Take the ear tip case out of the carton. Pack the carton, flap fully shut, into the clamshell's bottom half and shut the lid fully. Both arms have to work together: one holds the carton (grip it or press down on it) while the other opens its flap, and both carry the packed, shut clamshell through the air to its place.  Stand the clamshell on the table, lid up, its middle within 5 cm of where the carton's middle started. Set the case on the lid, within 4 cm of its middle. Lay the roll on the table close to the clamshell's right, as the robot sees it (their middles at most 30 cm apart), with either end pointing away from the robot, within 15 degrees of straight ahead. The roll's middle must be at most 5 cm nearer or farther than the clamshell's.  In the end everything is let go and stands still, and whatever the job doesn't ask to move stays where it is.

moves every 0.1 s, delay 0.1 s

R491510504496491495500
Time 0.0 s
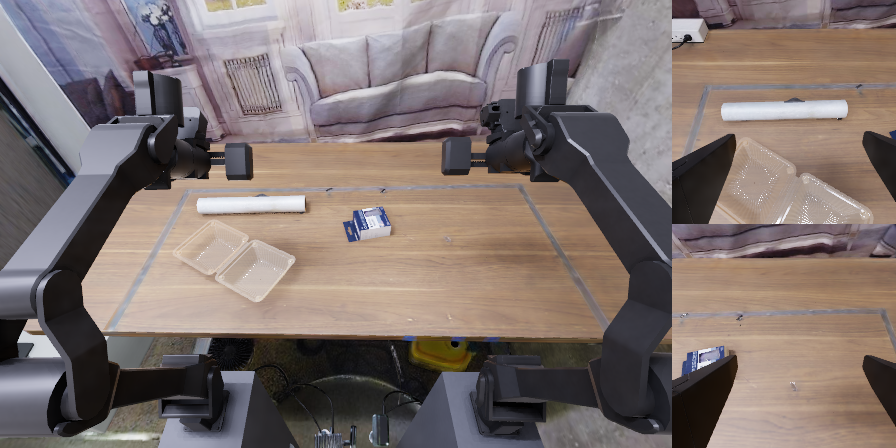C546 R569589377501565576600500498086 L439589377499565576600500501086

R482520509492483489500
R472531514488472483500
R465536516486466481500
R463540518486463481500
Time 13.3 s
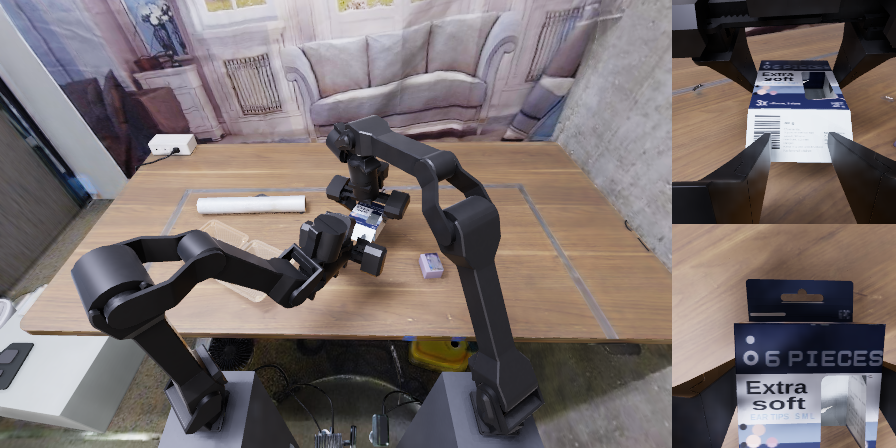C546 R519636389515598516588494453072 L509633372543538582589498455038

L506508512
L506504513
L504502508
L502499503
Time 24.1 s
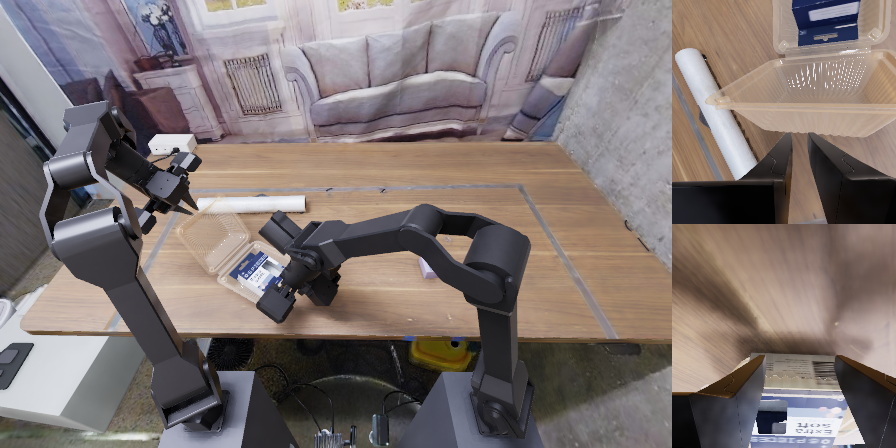C546 R468651347457587524454501411047 L422617376539591516455534418011

R501501500503500505500 L547486472498500500500
R501500499502500503500 L547499471494500499500
L546506473491501498500
L542517475485502500500
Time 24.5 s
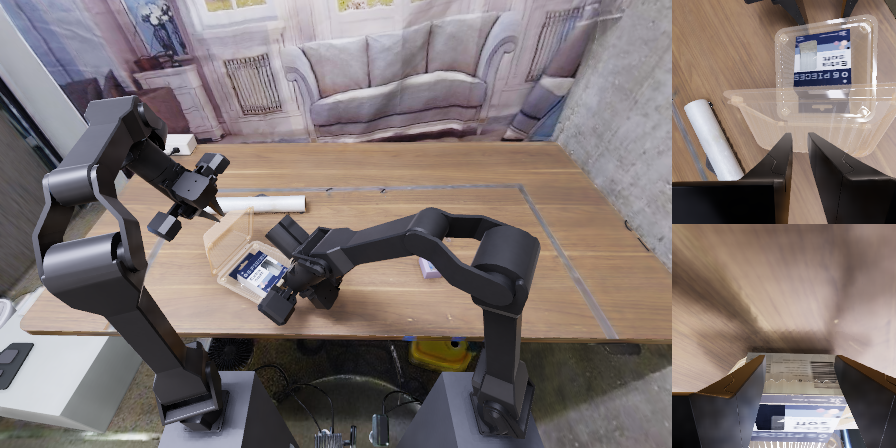C546 R467651347452584526454501411047 L442613364541591510455530416011

L538523477480503504500
L527531484482502507500
L518534490486502507500
L508531495492501505500
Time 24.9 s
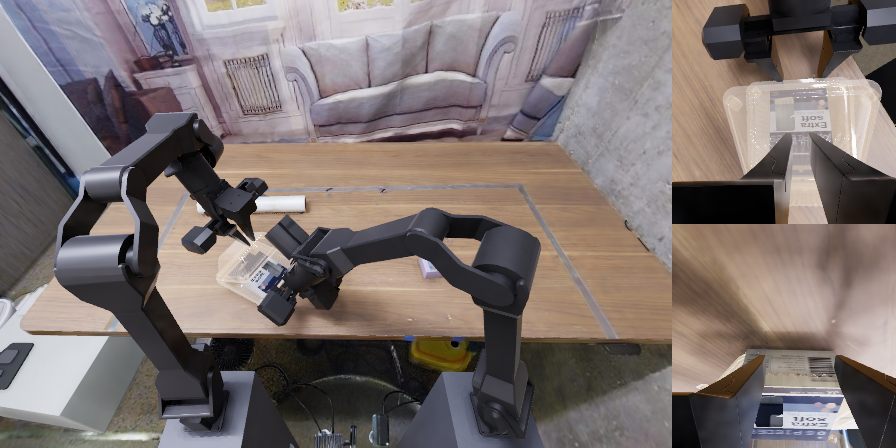C546 R467651346452584526455501411047 L455623356535593487451506413011

L504525498496501503500
L501519500
L500517501
L500510501
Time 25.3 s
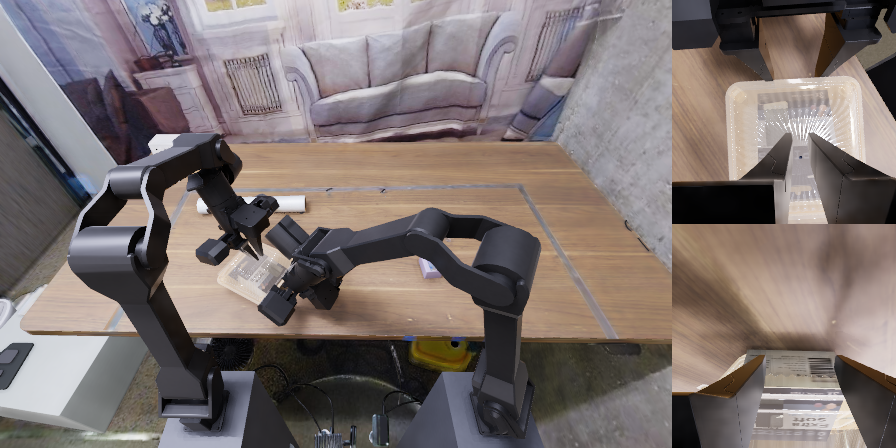C546 R468651346452584526455501411047 L457633355531593481449500414011

L500504501
hold
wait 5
L487489504
L474477508
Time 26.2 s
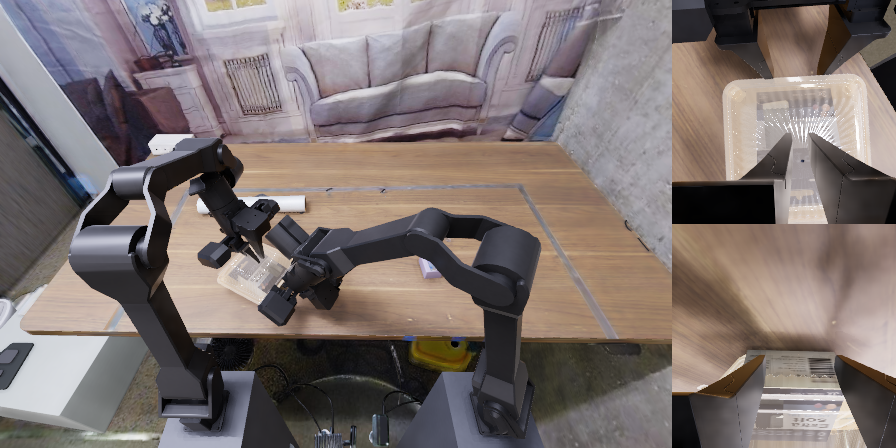C546 R468651346452584526455501411047 L457634356532593481450500414011

L461483516503498496519
L457495523506498493519
R500500500498500497500 L458508524506498494526
R500500500497500495500 L462513522505500495515
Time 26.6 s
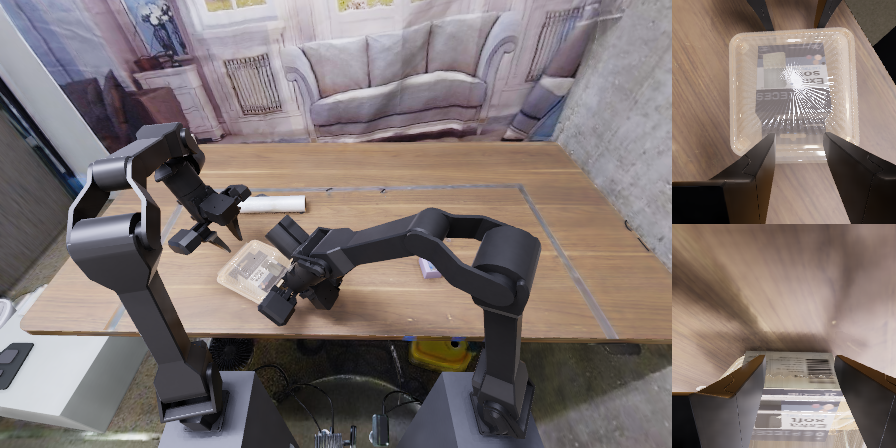C546 R467650346453584525455501411047 L439630364538592488452508413039

R500500500496500493500 L478529513498501499508
R500500500497500493500 L491540507494502503500
R500500500497500493500 L503541500493502504500
R500500501497500493500 L506535498495502503500
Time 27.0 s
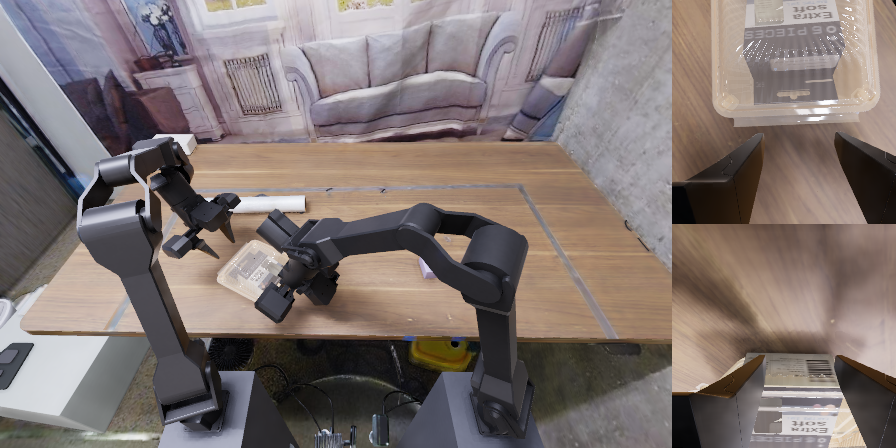C546 R468650346461590521455501411047 L434644368536592482450503413048

R501501500498500496500 L510522495497501501500
L513513493
L513505492
L513501493
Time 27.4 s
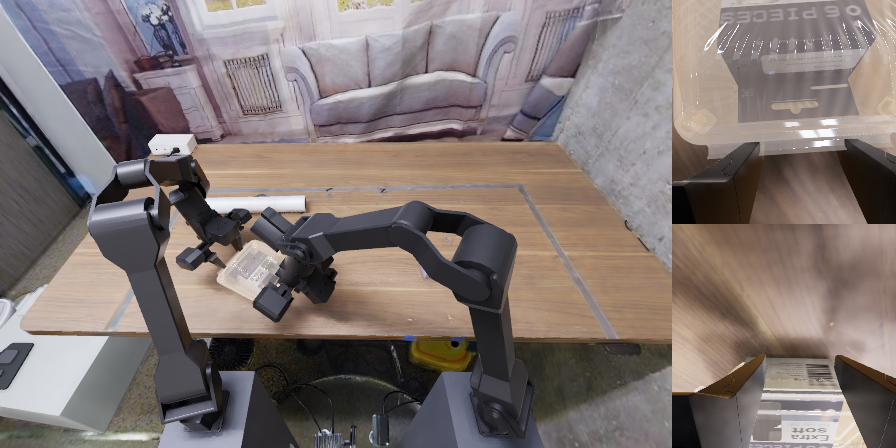C546 R468651346464591519455501411047 L438650365535591479449500414048

L507499496
L504500498
R498499501 L503499498
R498499501 L503499498
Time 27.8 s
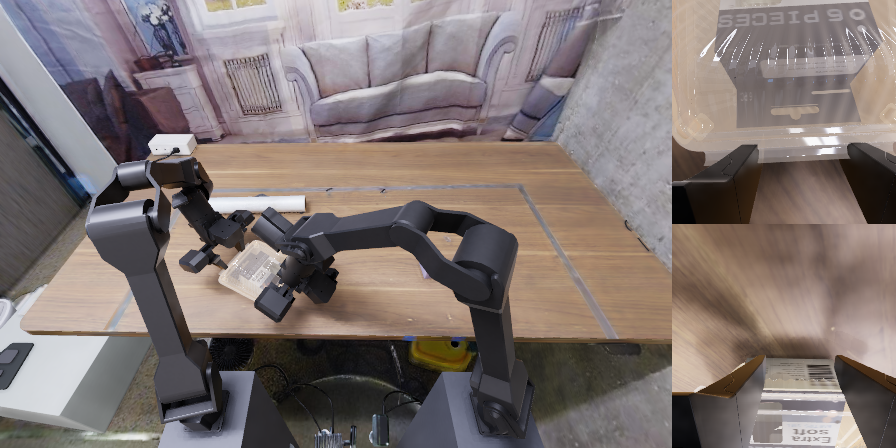C546 R469651346466592519454501411047 L439651364534592481451500413048

R498499501 L503500499
L503500498
R498499501 L502500498
L503500498
R498499501 L503499498
L503499499
R498499501 L503499499
R498499500 L503500499
R497499501 L503500499
R498499501 L503500498
L502500498
R499488501 L504487498
R499475501 L506475497
R507474508500498501500 L512474502500498499500
R515478513501496501500 L518480506500496499500
R528487524501493501500 L530489514500494499500
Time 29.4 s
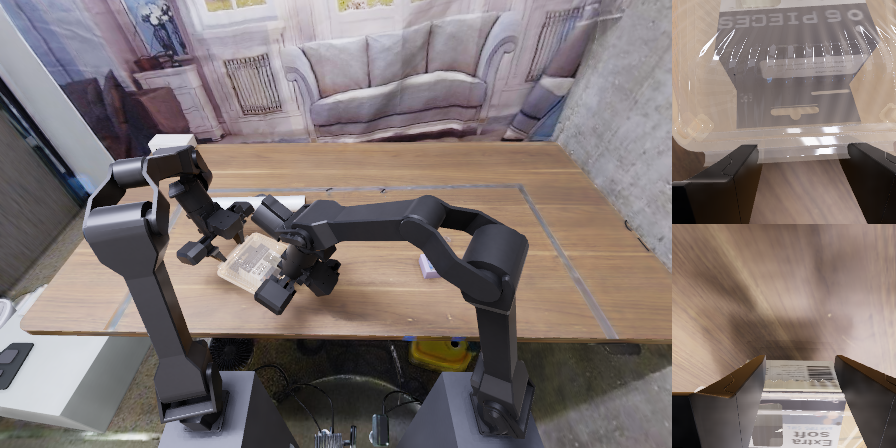C546 R471644347466592517455501411047 L441643365534592481452500412048

R537495530501491501500 L538495519500492499500
R542499535501490501500 L544499522499491498500
R543499535502489500500 L545499522499490498500
R543498535502489500500 L545498522500490498500
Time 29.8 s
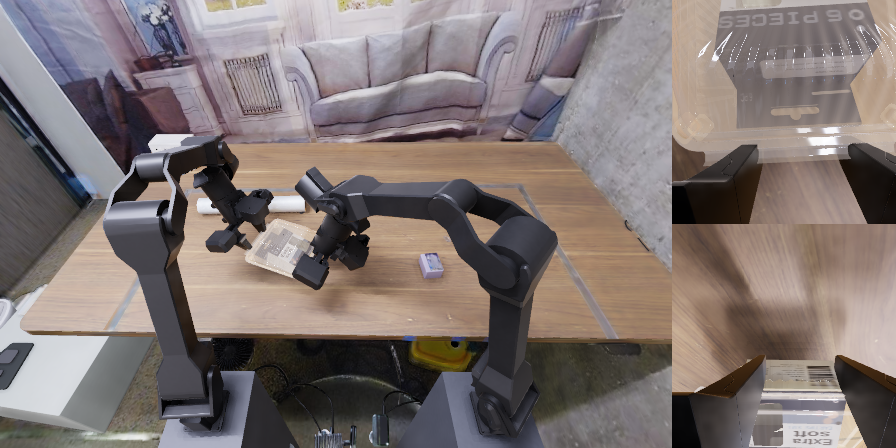C546 R487642359464592513466500406047 L455641373536592485463500407048

R543498536501489501500 L545498523500490498500
R542498535501489501500 L545499522500490498500
R542499535501489500500 L545498522500490499500
R541499535501489500500 L546498522500490499500
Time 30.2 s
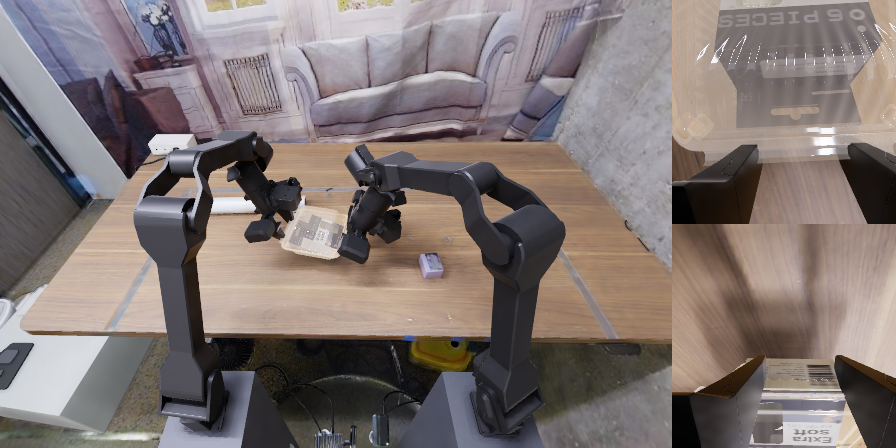C546 R506642373462592508480500402047 L472642382538592491477499403048

R541499535501489500500 L546498523500490498500
R541499535501489500500 L546498523500490498500
R541500534500488500500 L547498522500491499500
R537502531500489501500 L543500520500491499500
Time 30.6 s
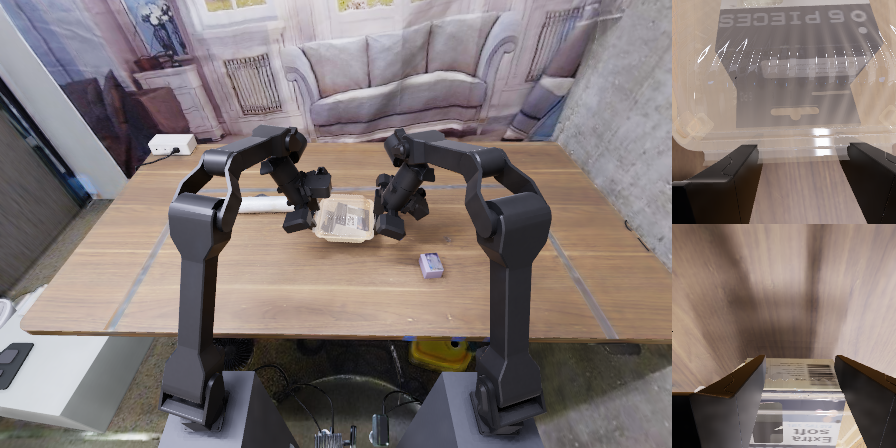C546 R524642387462592502495500400047 L489642391539592495492498400048

R533504528501490501500 L539503518500492499500
R518513517501494501500 L524512512500495499500
R506521508500497500500 L513519505
R499520502 L505518501
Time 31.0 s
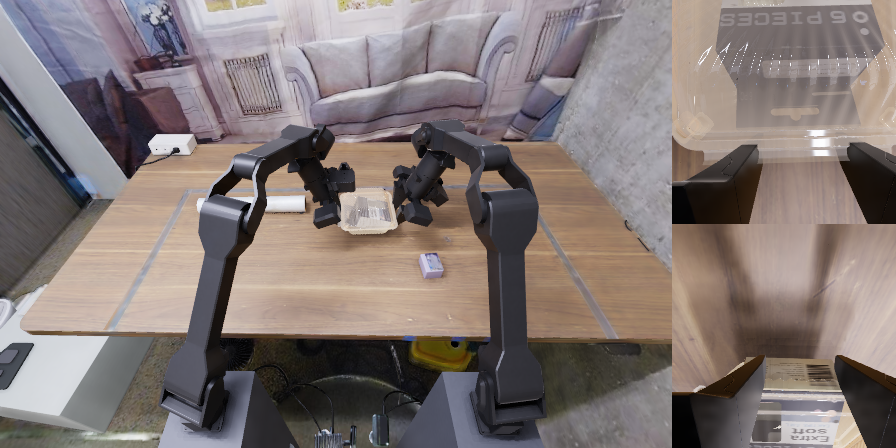C546 R536646396461592498505500400047 L501646397539592499502498400048

R497515500 L504514500
R497507500 L503505499
R498503500 L503501499
R497500499 L503499499
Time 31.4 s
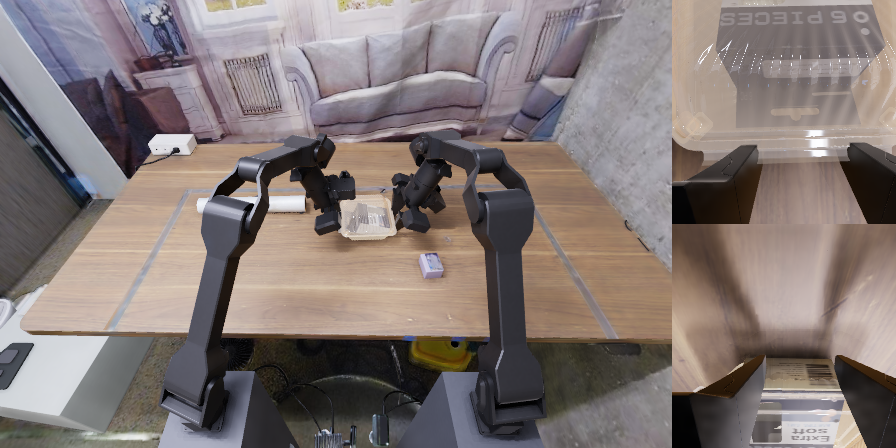C546 R536651396461592498505500400047 L501651398539592499502498400048

R497500499 L503499499
R497500499 L504499499
R497500500 L503499498
R498500500 L502499499
R497500499 L503499499
R506499499 L493497499
R515497499 L483496498
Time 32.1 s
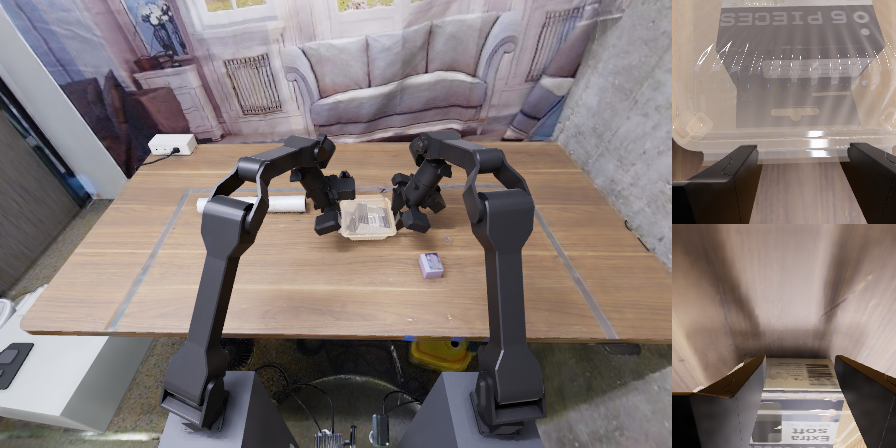C546 R536651396461592498506500400047 L501651398539592499502498400048

R520487492 L474480493
R522477486 L470465488
R518472479502496499500 L463458488502500500500
R516473476504493498500 L456459489502499500500
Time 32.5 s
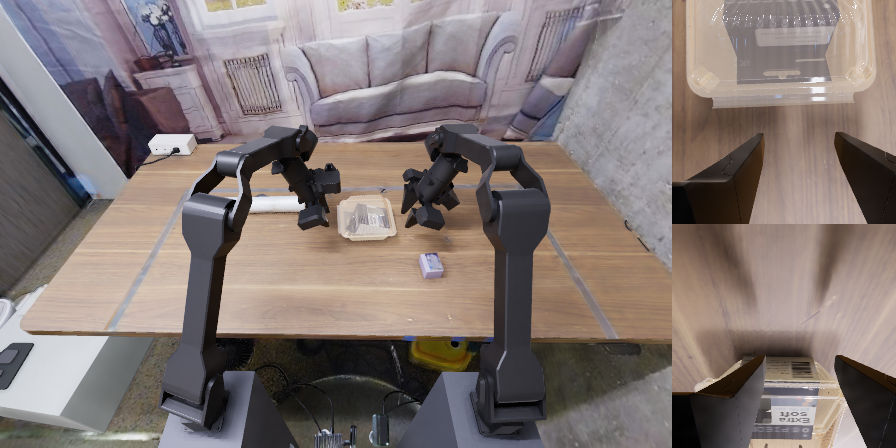C546 R544642391460592497507500400047 L489640394540592499501499400048

R514481473511481494505 L443474503506498501505
R513488471516472490505 L435490513508497501505
R511497470520462486508 L430501521509497502508
R509501470521458484505 L427504523510497503500
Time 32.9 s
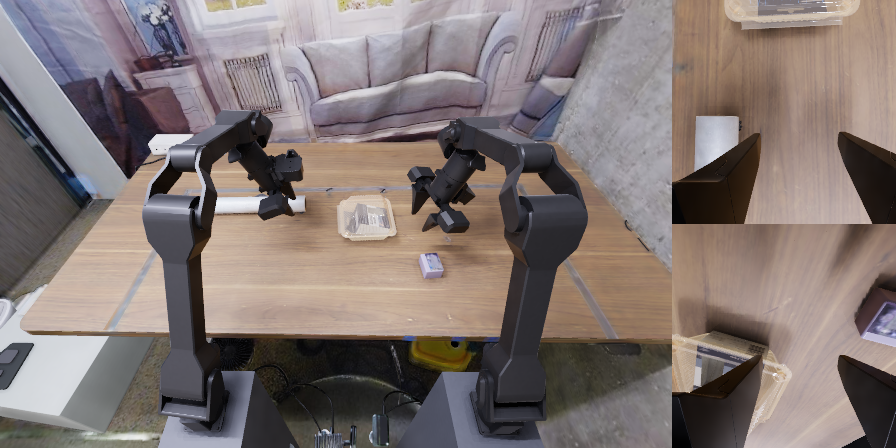C546 R548636382468595502537514408052 L467633397539592508505507400053

R508504471519458484508 L426503525510498504508
R508504474517459483505 L427504524510498505505
R508503475516460483508 L427503524509499506508
R508503474515459482506 L427503524509500506505
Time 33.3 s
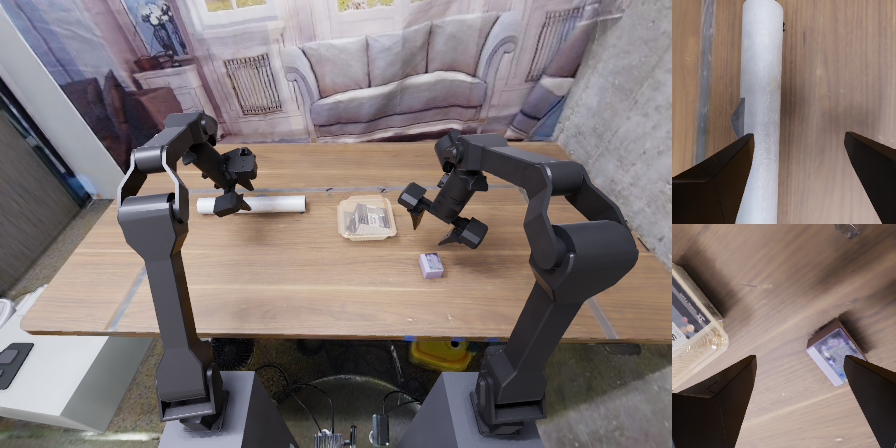C546 R552637369487598514588518456061 L434635409533592523507522403063

R508504474513460481509 L438502521507501506506
R507504474512460480505 L450502517506501505500
R505502485507476487500 L475500509503501503500
R502501495502492495500 L492500503
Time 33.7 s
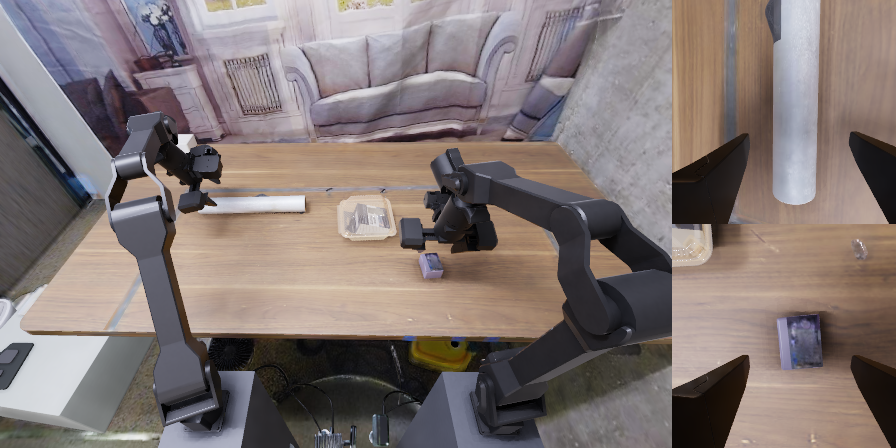C546 R554637361498597525600501504069 L415637415528591529505529404068

hold
hold
hold
hold
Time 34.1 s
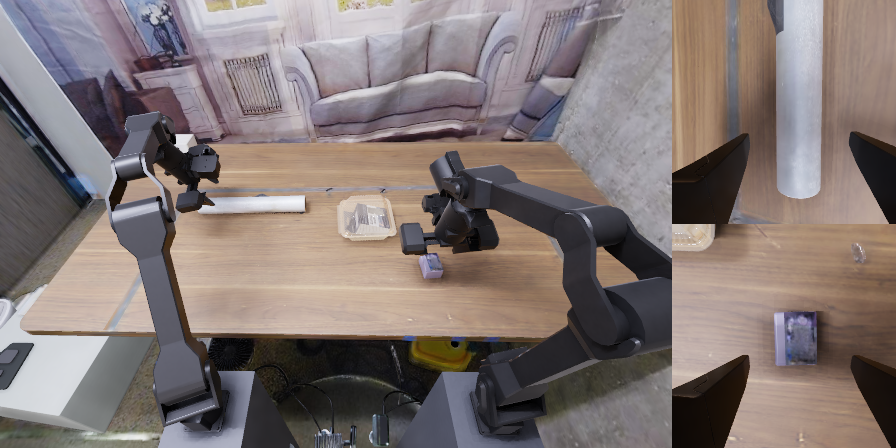C546 R555637360500597526600499506069 L415637415528592529504529405068

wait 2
R500513502500499500500 L505510502500501497500
R500525505501498500500 L512522504500502494500
R499532507500498500493 L513528506500502496494
R499530509500500500493 L512529508500501498494
R499523507 L508522508
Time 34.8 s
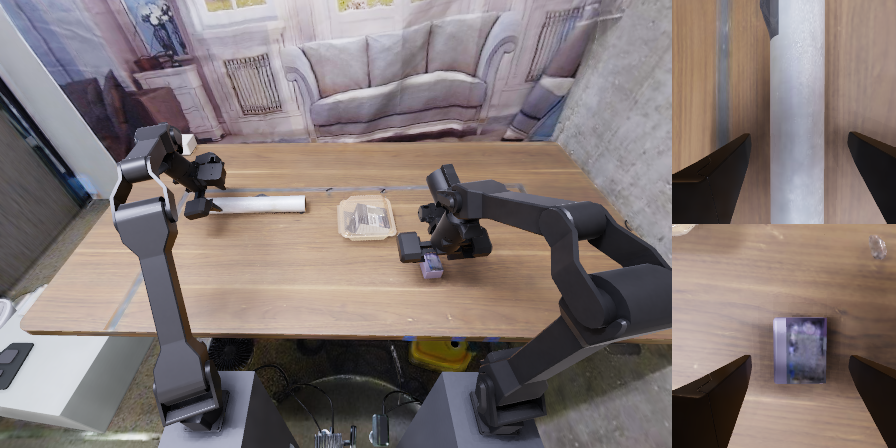C546 R554647362499597526600499508062 L418645417533590529504529405062

R500518505 L506517506
R500509502500500500460 L503509503500500500460
R500504500500500500460 L501503501500500500460
R500500500500500500460 L500500500500500500460
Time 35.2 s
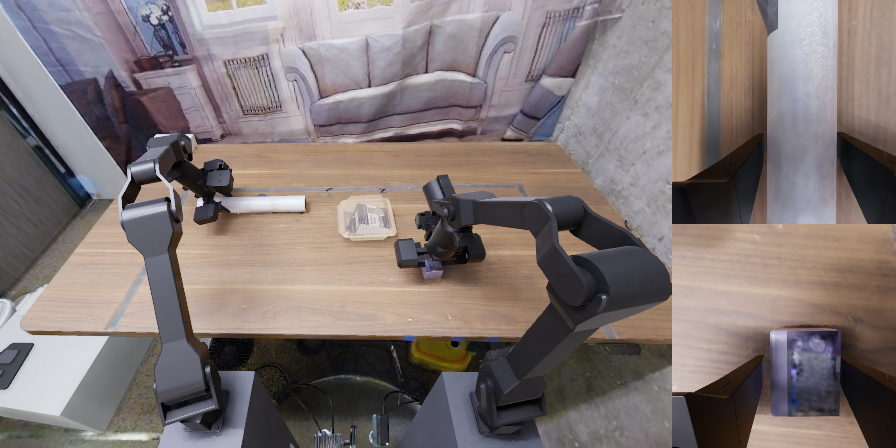C546 R554653364499597526600499508043 L420651419533590529504530405045

R500500500500500500464 L499500500500500500460
R500500500500500500464 L500500500500500500460
R500500500500500500464 L500499500500500500460
hold
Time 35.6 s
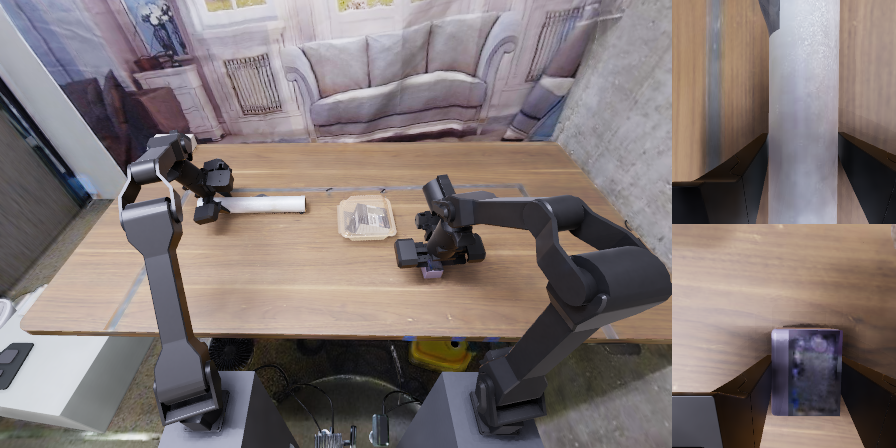C546 R554653364499597526600499508036 L420650419533590529504530405042

R499485501 L495486494
R498470501 L490472490
R496452504 L490465486500497500490
R494444504 L494467483499495499490
R486450513500499500490 L504475477497489497490
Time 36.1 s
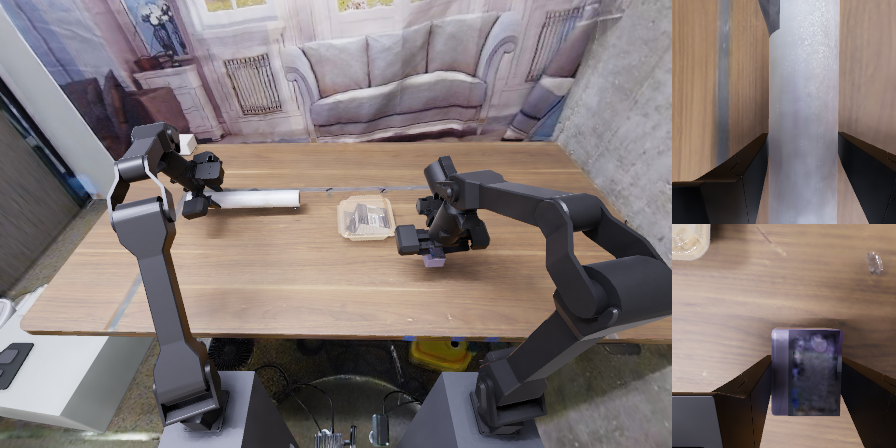C546 R553640365499597526600499508036 L417641415532590529506529404042

R479462519 L511478472496483496490
R467477530500498500490 L518483467495478495490
R460487537 L523485465495475494490
R455494541 L524487463494474494490
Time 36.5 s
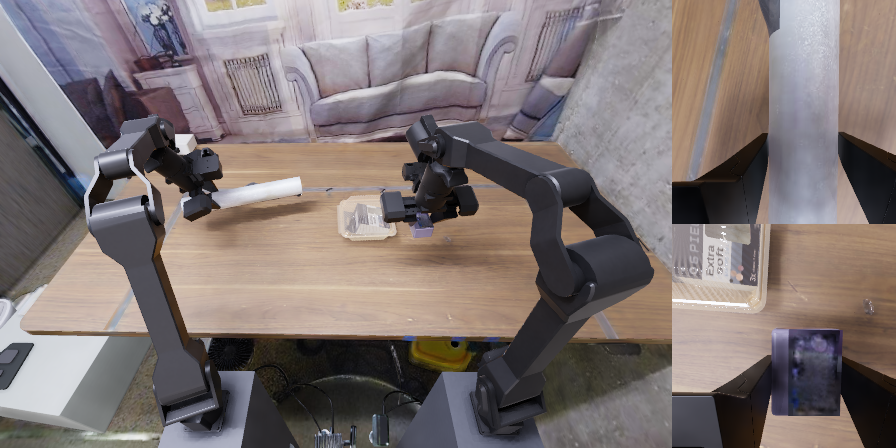C546 R543626375498597525599499511036 L422633403529591531530521407042

R454495542500501501490 L524488463494474493490
R458498539 L524487463495475493490
R463500535500502500490 L524487463496476493490
R473508527 L524487463496476492490
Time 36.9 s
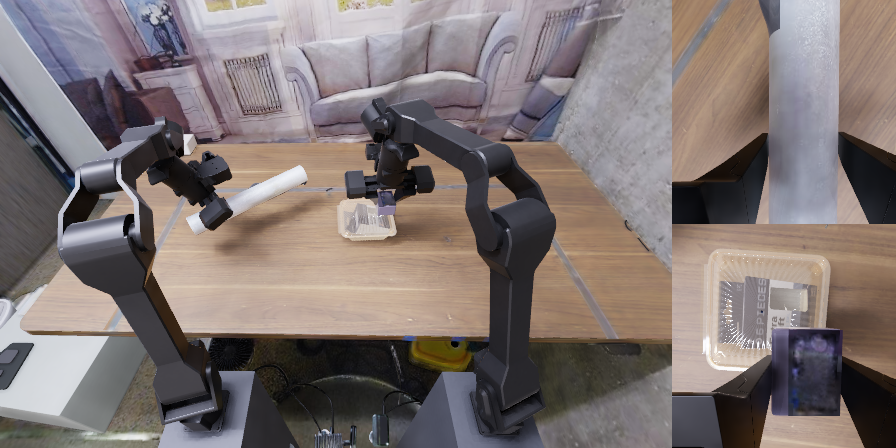C546 R525625391498597525600500510036 L431628388525591533563510423042

R479513520 L524487463497476492490
R489515510 L520488469498480493490
R495512505 L516491475498485494490
R499506502 L509495487499492497490
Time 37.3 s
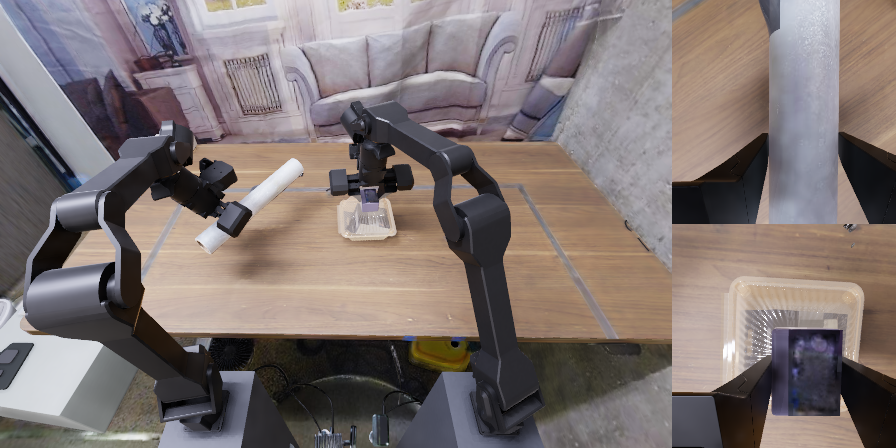C546 R518631398499597525600499509036 L440623374523591536583501445042

R500502501 L503498496500497499490
hold
hold
hold
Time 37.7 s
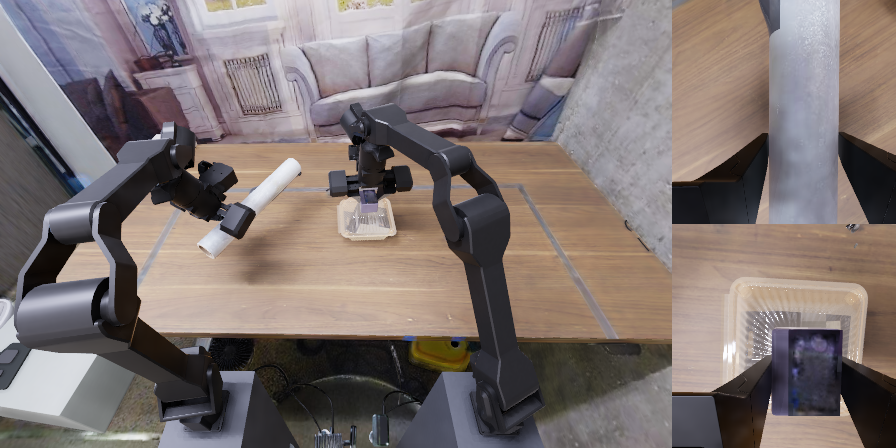C546 R518631398499597525600499509036 L441622371522591536586499449042

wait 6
R500501500500500500526
R501500500500500500526
R500501499500500500525
R500501500500500500506
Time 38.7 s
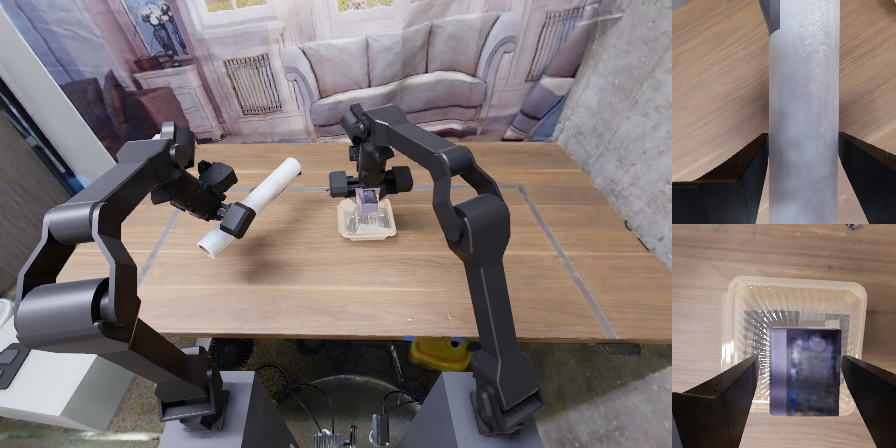C546 R518632398499597525600499509060 L441622372522591536586499449042

hold
R499498501
hold
hold
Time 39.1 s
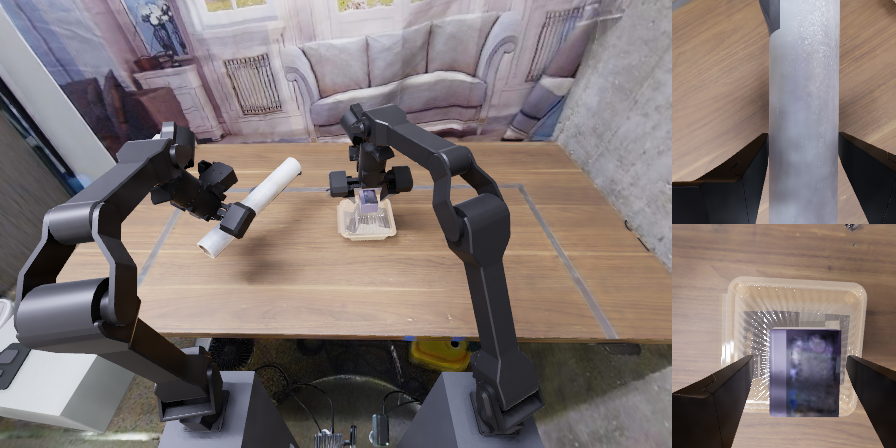C546 R518631398499597525600499509063 L441622372522590536586499449042

R502485496 L515499498498498500490
R502468491 L531498497497497500490
R515466486502500501500 L551496496497495500490
R528473483502500502500 L560496494497493501490
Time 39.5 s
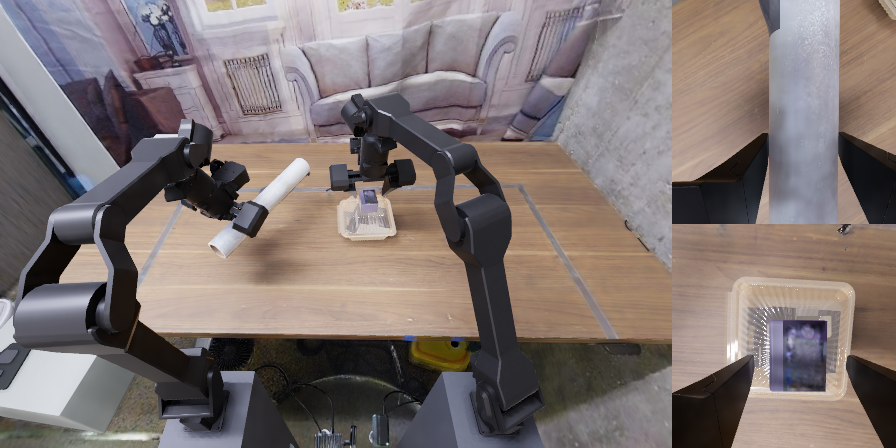C546 R520622395499597526600499508063 L452621371521592534587498451042

R548485479504500503505 L566496494498492500490
R562492474506500504505 L565496494500491499490
R568495472507502504508 L565495494502490498490
R568494473508503503505 L565495495503489498490
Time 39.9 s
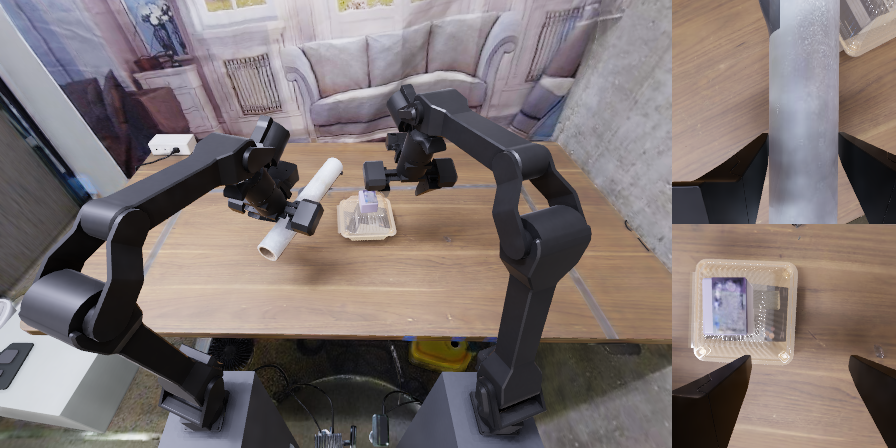C546 R540618387495595531600503508067 L475620368517592535592498460042

R568494472508505501508 L565495495504488496490
R568493472509507500500 L564496495505487495490
R568494472509509499507 L561499497505487493490
R568494472509510498500 L559502500504488493490
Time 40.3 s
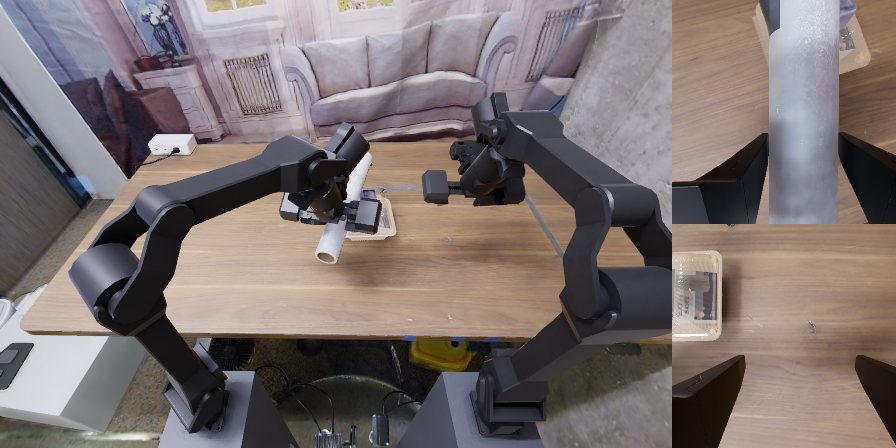C546 R571615373497590544600505498076 L504618365514589544598495478042

R569493472509512496507 L557508504502490494490
R569493472509513495505 L557512507501492494490
R557493477508511495506 L555518510499495495490
R546494482506508495500 L553522513498496496490
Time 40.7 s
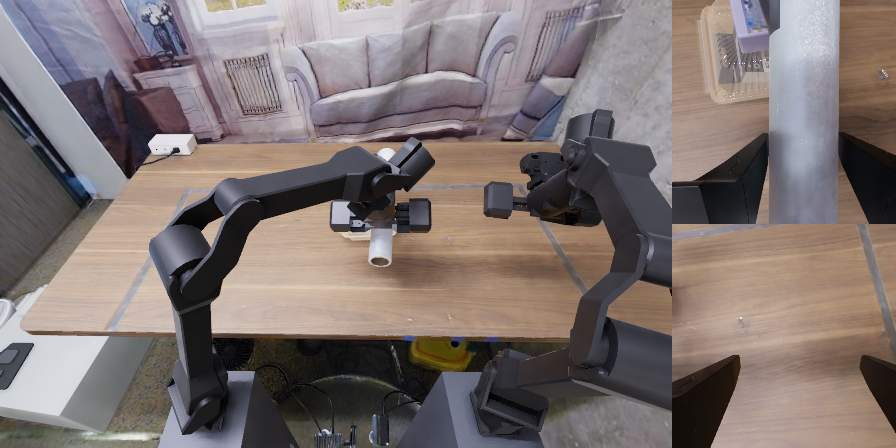C546 R594612363508585552599501484082 L524623367515587547599489489042

R524497491503504497500 L548523514497497497490
R508499497 L545523513497498498490
L535527512495499499490
L526529512495499499490
